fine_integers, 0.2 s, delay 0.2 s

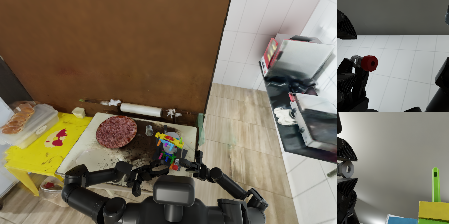R 313 -33 323, -1 72 70, 26 68 -69, 28. L 282 43 304, 15 -87 48, -25 -50 -83, 57. Camera -121 26 1207, 68 1 -73, 4 -100 2
31301,-3298,32269,-7945,-1164,-2388,2771,28195,4313,30437,3827,-14889,25718,5738

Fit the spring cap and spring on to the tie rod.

31292,-3274,32271,-7948,-1163,-2377,0,27254,3614,30052,4233,-14155,26133,5820
